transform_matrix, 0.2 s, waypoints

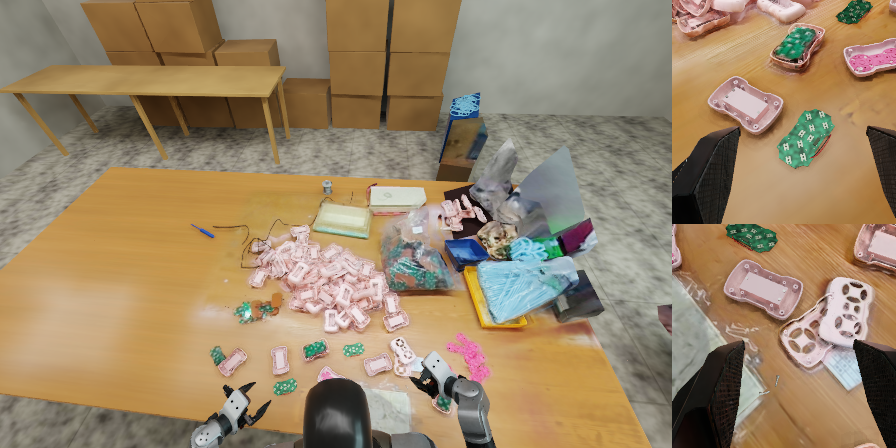R 200 -224 134, 58 50 -65, 65 -76 -1, 54. L 176 220 123, 66 -60 -45, -70 -71 -9, 62. Camera -63 -5 1036, 69 -2 -72, -6 -100 -3
right matrix: 0.501 0.645 0.576 0.200 0.411 -0.764 0.498 -0.224 0.761 -0.013 -0.648 0.134; gripper: 0.054
left matrix: 0.266 -0.701 0.662 0.176 -0.377 -0.708 -0.598 0.220 0.887 -0.090 -0.453 0.123; gripper: 0.062

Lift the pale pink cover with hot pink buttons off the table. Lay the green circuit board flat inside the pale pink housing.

right matrix: 0.474 0.703 0.530 0.209 0.463 -0.711 0.529 -0.210 0.749 -0.005 -0.663 0.128; gripper: 0.053
left matrix: 0.229 -0.766 0.601 0.180 -0.438 -0.632 -0.639 0.205 0.869 -0.118 -0.480 0.119
